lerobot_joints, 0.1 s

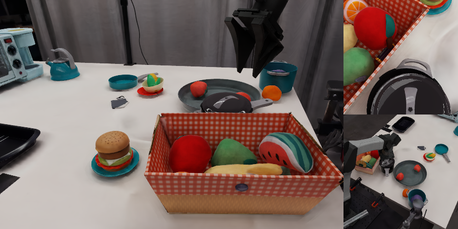R joints -4 109 87 -48 -31 -55, 419 27 160, 34 50 -80, 83 -56 1, 40. Camera 379 531 318, 37 -80 -48, -92 -39 -5
{"j1.pos": -4.2, "j2.pos": 109.0, "j3.pos": 87.1, "j4.pos": -47.5, "j5.pos": -31.4, "j6.pos": -54.7, "grip.pos": 54}

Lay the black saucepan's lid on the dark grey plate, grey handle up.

{"j1.pos": -0.4, "j2.pos": 115.2, "j3.pos": 92.6, "j4.pos": -44.6, "j5.pos": -28.0, "j6.pos": -47.7, "grip.pos": 51}
